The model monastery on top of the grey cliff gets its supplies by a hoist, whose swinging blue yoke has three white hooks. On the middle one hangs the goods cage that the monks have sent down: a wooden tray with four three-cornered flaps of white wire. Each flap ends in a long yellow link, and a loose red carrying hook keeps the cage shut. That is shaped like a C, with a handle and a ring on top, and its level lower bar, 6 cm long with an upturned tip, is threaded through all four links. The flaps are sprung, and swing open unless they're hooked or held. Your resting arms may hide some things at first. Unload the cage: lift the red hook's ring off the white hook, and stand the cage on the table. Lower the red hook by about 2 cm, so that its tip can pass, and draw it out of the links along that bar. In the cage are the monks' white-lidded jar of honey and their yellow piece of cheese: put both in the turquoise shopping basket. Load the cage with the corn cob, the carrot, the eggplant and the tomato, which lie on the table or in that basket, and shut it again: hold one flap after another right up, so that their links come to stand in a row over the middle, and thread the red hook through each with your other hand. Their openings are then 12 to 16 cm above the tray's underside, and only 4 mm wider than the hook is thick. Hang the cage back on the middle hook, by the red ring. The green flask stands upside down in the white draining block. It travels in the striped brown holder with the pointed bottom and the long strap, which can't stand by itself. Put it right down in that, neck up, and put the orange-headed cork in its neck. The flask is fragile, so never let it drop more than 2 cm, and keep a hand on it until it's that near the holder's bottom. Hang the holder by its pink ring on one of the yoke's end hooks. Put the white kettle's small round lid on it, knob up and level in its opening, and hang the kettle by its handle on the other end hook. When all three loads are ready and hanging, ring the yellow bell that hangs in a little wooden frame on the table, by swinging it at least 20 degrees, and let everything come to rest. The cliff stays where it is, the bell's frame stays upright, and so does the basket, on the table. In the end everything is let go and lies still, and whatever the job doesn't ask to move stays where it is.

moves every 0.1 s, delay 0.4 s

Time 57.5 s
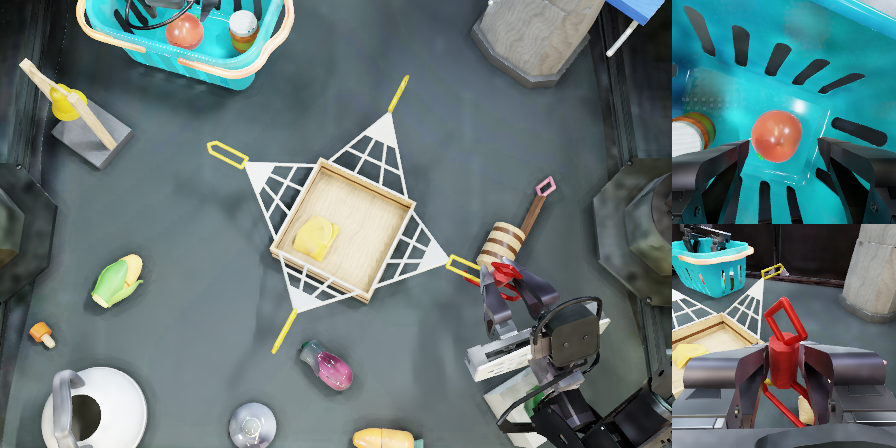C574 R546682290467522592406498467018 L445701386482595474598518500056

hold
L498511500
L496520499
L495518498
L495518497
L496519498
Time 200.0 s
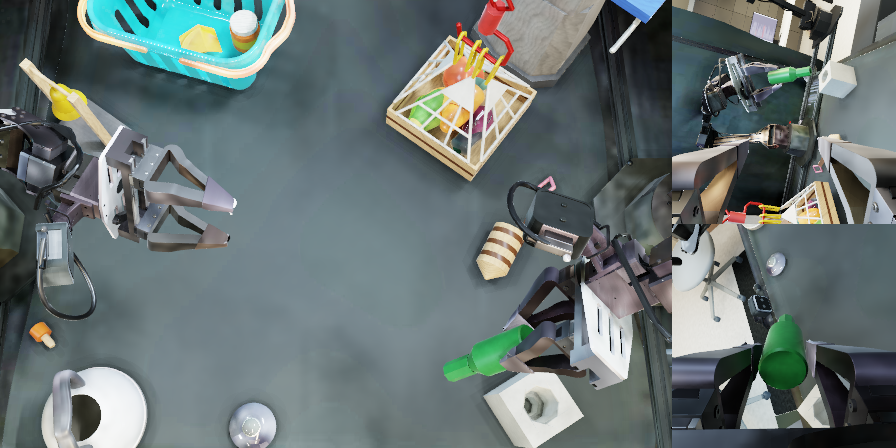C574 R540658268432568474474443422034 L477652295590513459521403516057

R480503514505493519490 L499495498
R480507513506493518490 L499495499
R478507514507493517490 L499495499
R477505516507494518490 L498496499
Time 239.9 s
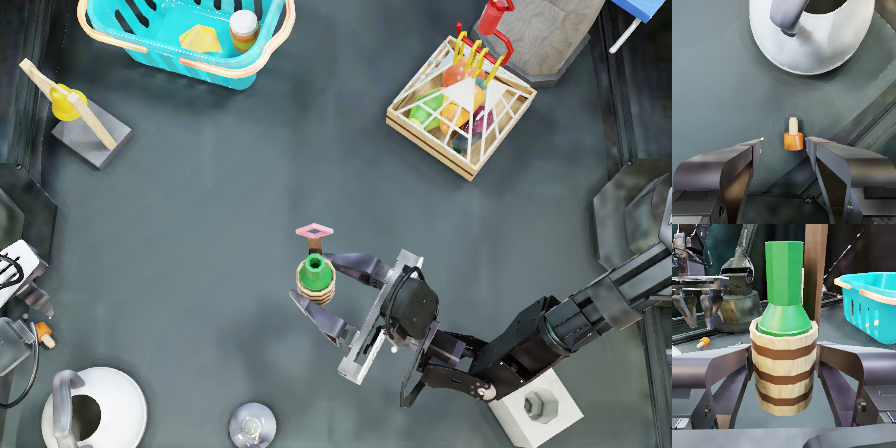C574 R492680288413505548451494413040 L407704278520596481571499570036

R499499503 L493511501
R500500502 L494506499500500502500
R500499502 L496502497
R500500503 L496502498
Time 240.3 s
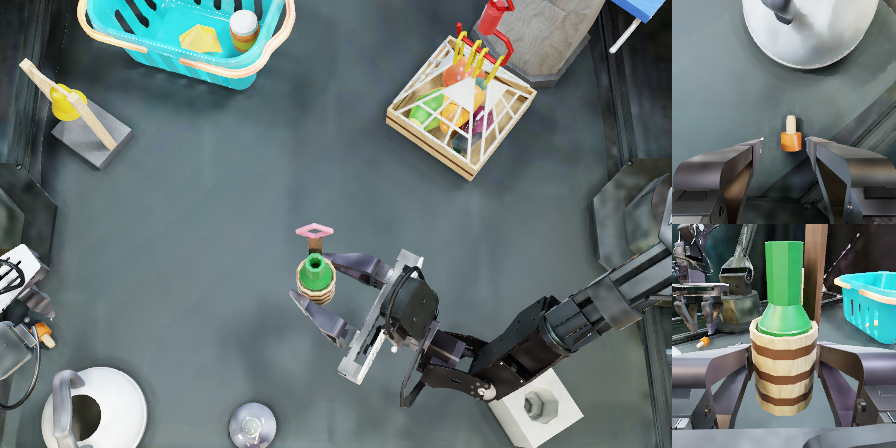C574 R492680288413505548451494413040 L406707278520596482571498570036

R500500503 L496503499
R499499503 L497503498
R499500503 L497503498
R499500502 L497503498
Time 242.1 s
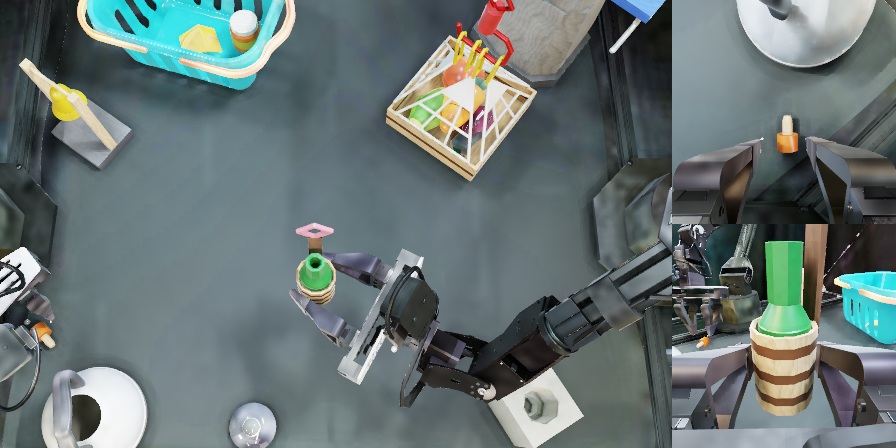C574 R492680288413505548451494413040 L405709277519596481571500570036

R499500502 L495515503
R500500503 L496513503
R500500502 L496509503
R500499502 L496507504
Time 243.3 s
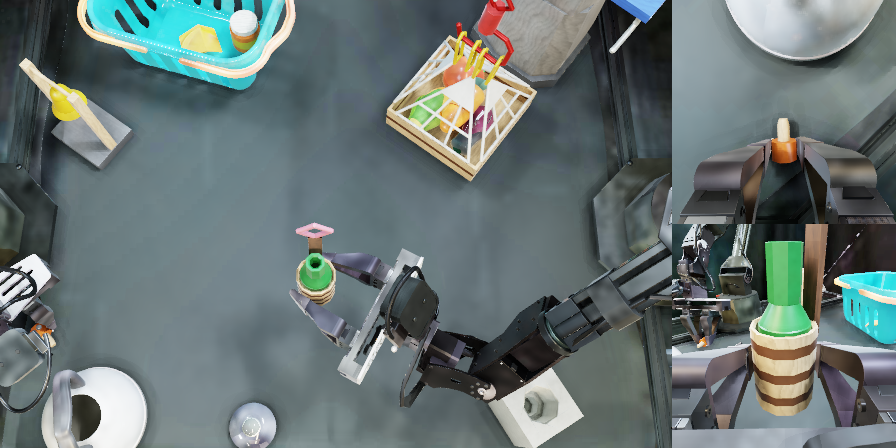C574 R492680288413505548451494413040 L405715277518596481572500569019

R499499502 L498500500
R499499502 L497501500
R500500503 L497502499
R500500502 L497502499
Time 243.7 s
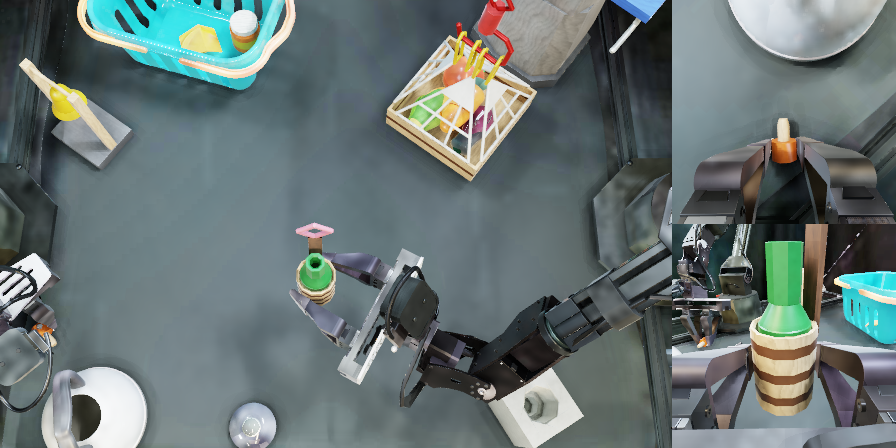C574 R492680288413505548451494413040 L405715278519596481571499570019

R499500503 L497502499
R499500502 L497502499
R500500503 L497502499
R499500502 L497502499
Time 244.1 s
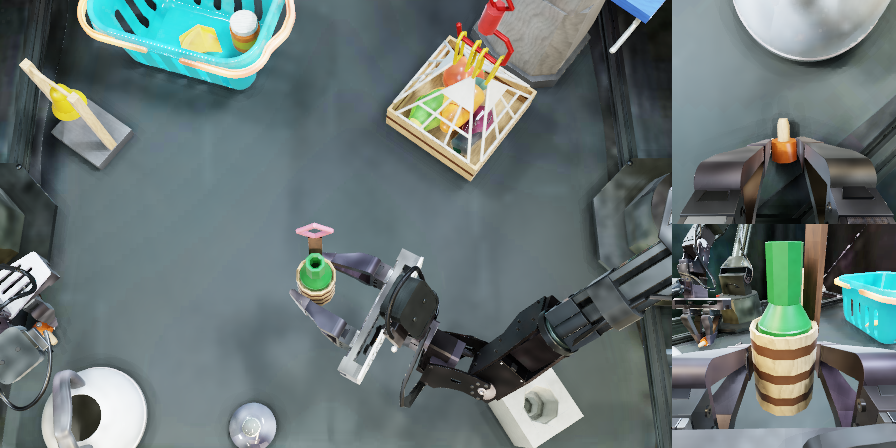C574 R492680288413505548451494413040 L406714278520596481571499570019

R499500502 L497502499
R500499502 L496502499
R500500502 L496502499
R499500503 L497502499
R500500502 L497502499
R500500502 L499483497
R499500502 L502465496498499502490
R499500502 L509462497500504498490
R499500503 L515469500504507494490
R500500502 L518479501509511492490
R500500503 L520485500512515492490
R499499502 L523485499513517492490
L525484498513517492490
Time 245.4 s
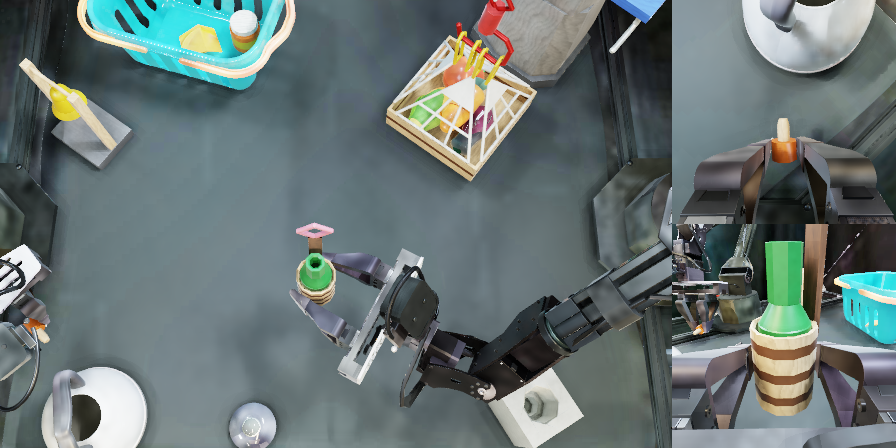C574 R492680288413505548451494413040 L409703278522596482573496568018

L526482498513517492490
L527482497513516492490
L527482499514515493490
L528482498514514493490
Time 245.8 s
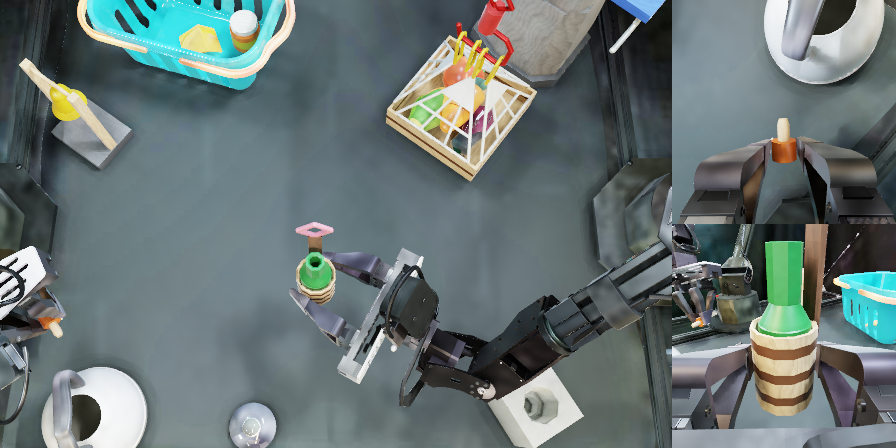C574 R492680288413505549451494413040 L417696279531595492583477551018

L528482499515514493490
L528482499516514494490
L528481499516513494490
L528481499516512494490
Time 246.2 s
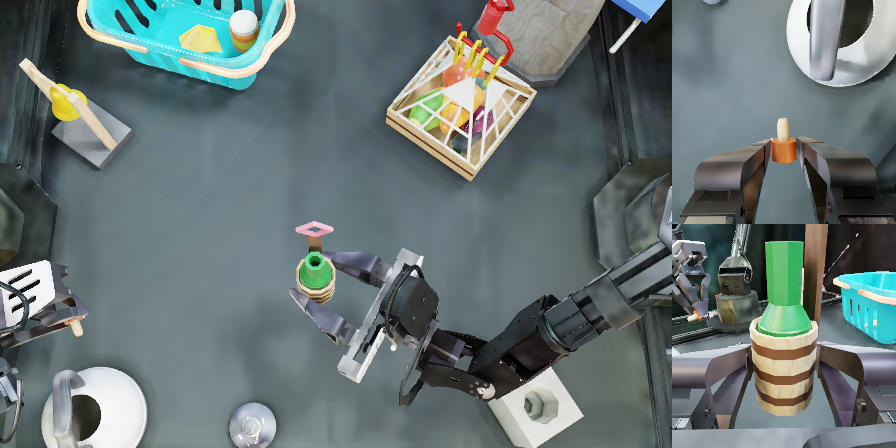C574 R492680289413505549451494413040 L427689279540592502588462528018

L529482499517512495490
L529481499518512495490
L529481499518511495490
L529481499518511495490
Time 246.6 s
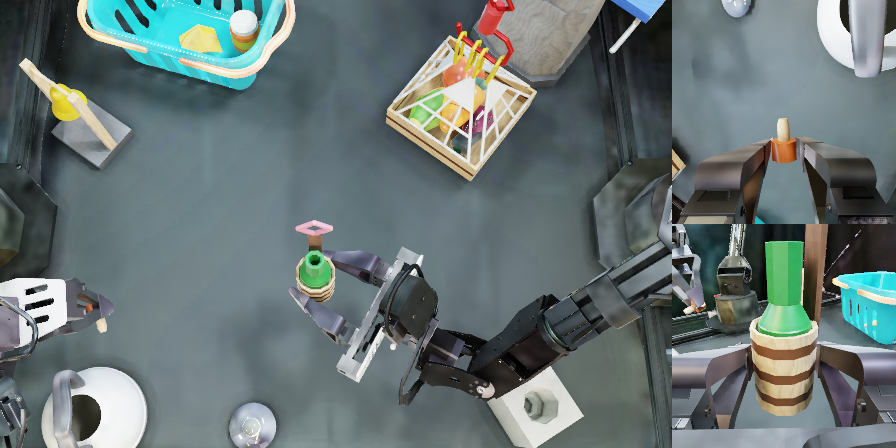C574 R492680289413505549451494413040 L437682280548587512587451504018

L529481499519510496490
L529481499519510497490
L529481499520509497490
L530481500520508497490
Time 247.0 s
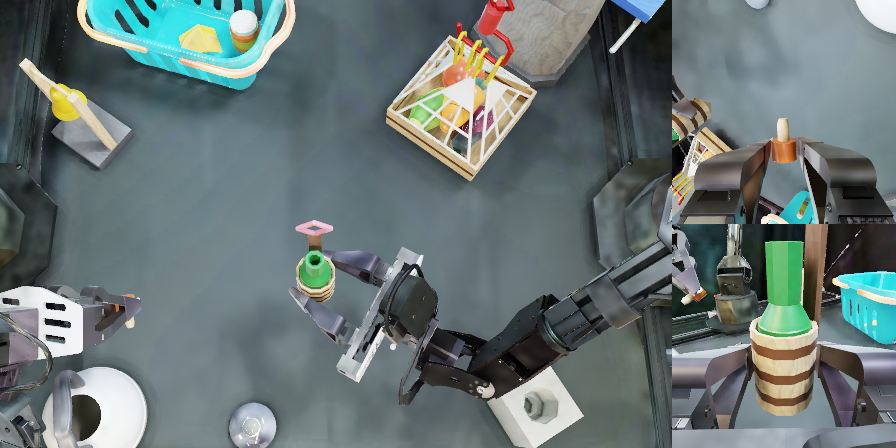C574 R492680289413505549451494413040 L447675280557579524582447479018

L530480500520507497490
L530480500520507498490
L530480500521506498490
L530480500521505498490
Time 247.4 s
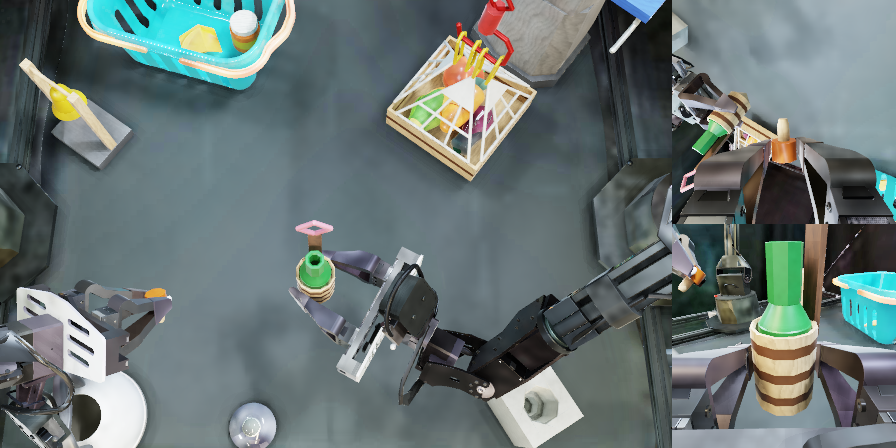C574 R492680289413505549451494413040 L458667280563569535576452456018

L530479500521504498490
L530479500522504499490
L531478501522502499490
L531478501522501499490
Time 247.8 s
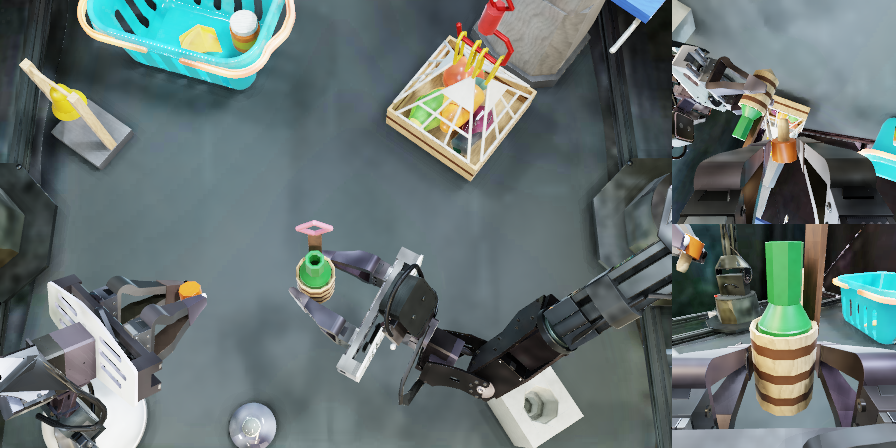C574 R492680289413505549451494413040 L468660280568556546571465439018

L529479502522501499490
L527480502522501500490
L528484505516500499490
L530488509511500499490
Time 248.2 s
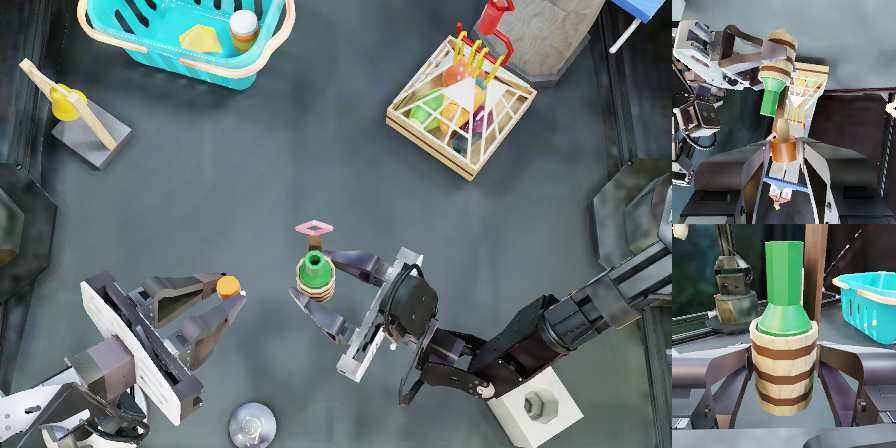C574 R492680289413505549451494413040 L479652280571541557568483428018

L528496515505500499490
L524501516
L519503515
L512502509
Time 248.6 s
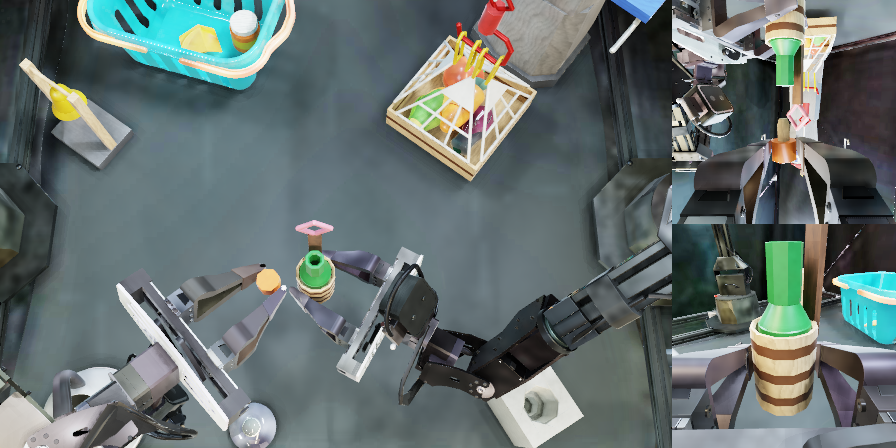C574 R492680289413505549451494413040 L489647281571528564567499426018

L506506505501500501490
L503507503
L501509502
L501510504
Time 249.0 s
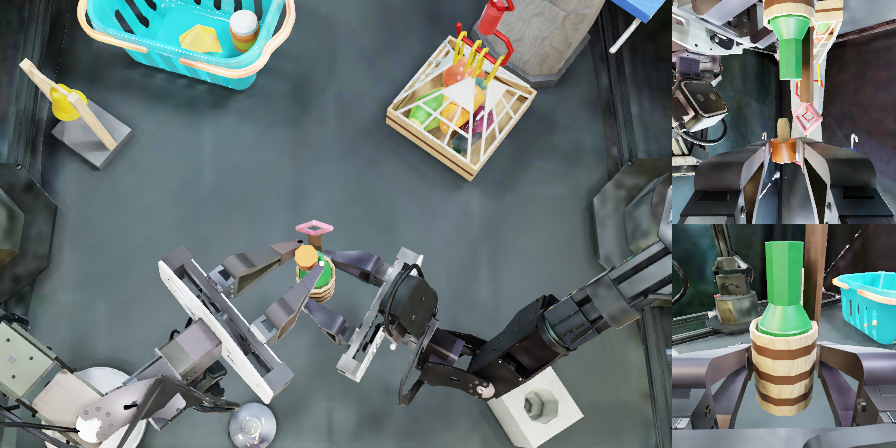C574 R492680289413505549451494413040 L496647287572526565567499426018

L500512505500499502490
L499511504
L498508503
L498505502
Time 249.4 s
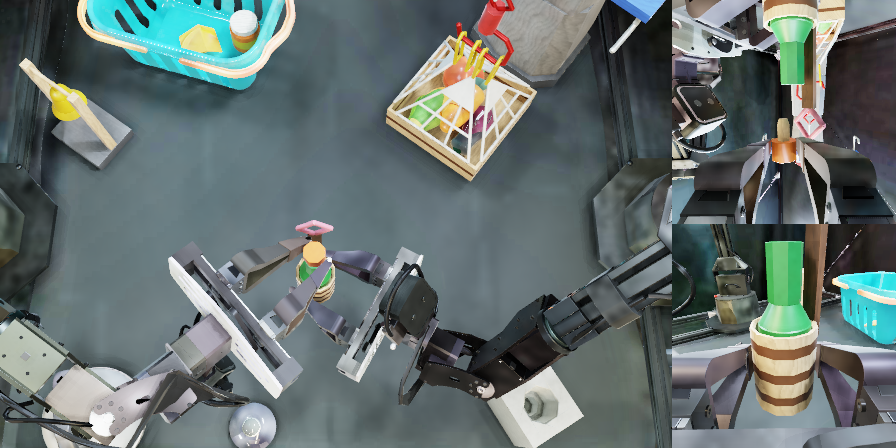C574 R492680289413505549451494413040 L497649287572526565567500426018

L498502501499500500490
L496499500498500500490
L497499499
L497499499
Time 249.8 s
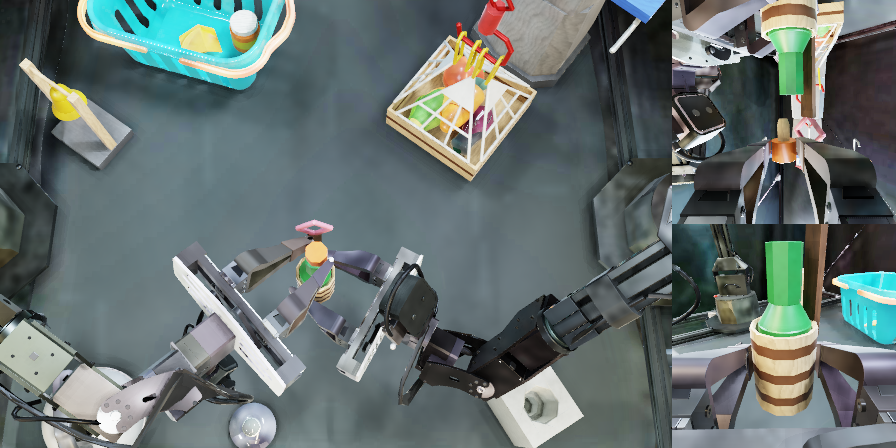C574 R492680289413505549451494413040 L497651288571526565567500426018

L497499500
L497498499
L497499500
L497499500
L497498499
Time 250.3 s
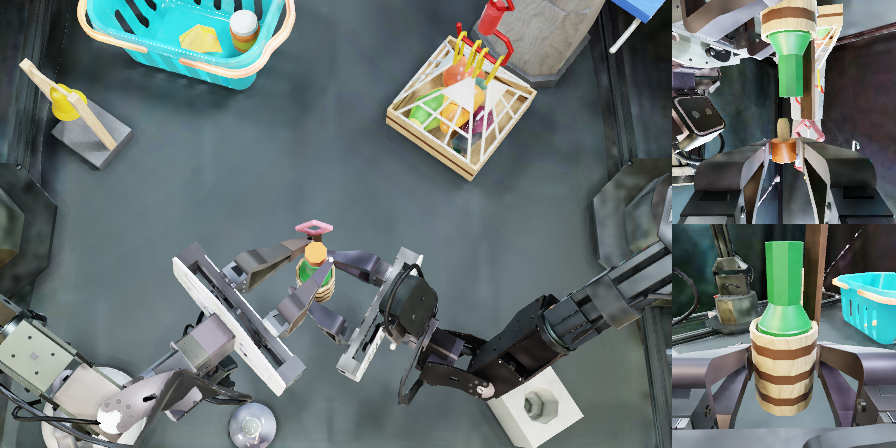C574 R492680289413505549451494413040 L497651288571527565567500426018

L497498499
L497498500
L497499500
L497498500
L497498500
L497498500
L497499500
L497499500
L496500502
L495501504
L495501506
L497499506
L498500507
L498499506
L497498505
L498497502
L499497500
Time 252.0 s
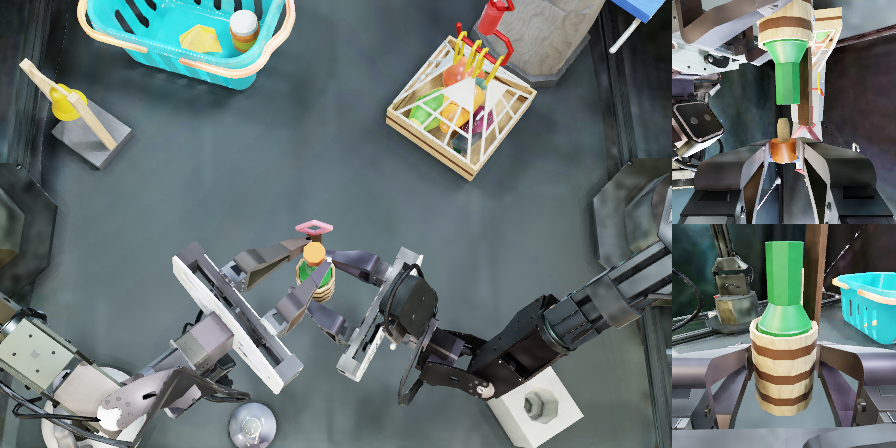C574 R492680289413505549451494413040 L497653288571527565567501426018

L499497500
L499497500
L499497501
L499497501
L498497501
L498497501
L499497501
L499497500
L498497501
L499497501
L499498501
L498497501
L499497500
L499503500
L499509501501500501490
L500510501
L499512500
L499512500
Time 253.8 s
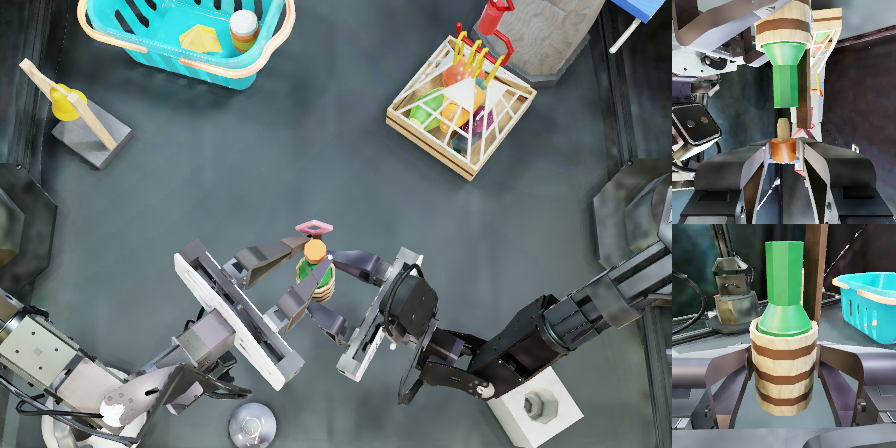C574 R492680289413505549451494413040 L497653289571527565567500426018

L498513500
L498515500
L498517500
L497516500
